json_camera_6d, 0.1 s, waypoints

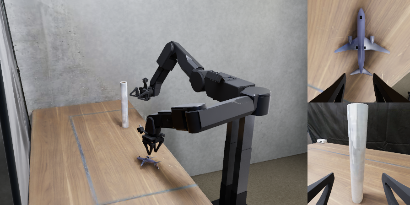R -122 -43 2040, -74 23 -63, -67 -26 69, 79. L -7 245 1563, -7 95 30, 67 -18 72, 45. Base. Camera 852, 0 -94 -34
{"right": {"position": [-0.122, -0.043, 2.040], "rotation": [0.011, -0.938, -0.347, -0.671, -0.264, 0.693], "gripper": 0.079}, "left": {"position": [-0.007, 0.245, 1.563], "rotation": [-0.741, -0.250, 0.624, 0.668, -0.175, 0.723], "gripper": 0.045}, "base": [0.000, 0.000, 0.000]}

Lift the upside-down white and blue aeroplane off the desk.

{"right": {"position": [-0.119, -0.039, 2.043], "rotation": [-0.008, -0.934, -0.358, -0.674, -0.259, 0.692], "gripper": 0.080}, "left": {"position": [-0.015, 0.278, 1.577], "rotation": [-0.730, -0.257, 0.633, 0.679, -0.162, 0.716], "gripper": 0.045}, "base": [0.000, 0.000, 0.000]}
